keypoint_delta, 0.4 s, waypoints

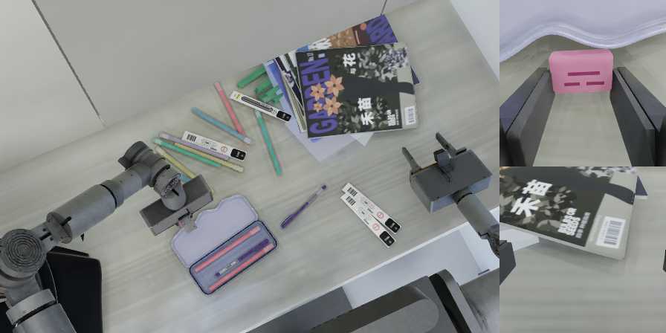R 400 1459 516, -37 38 85, 92 -1 40, 80. L -154 1511 358, 0 100 0, -84 1 -54, 27. Camera 1535, 0 95 30, 100 0 0

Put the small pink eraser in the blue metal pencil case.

R500500500 L514465469498500518502501485
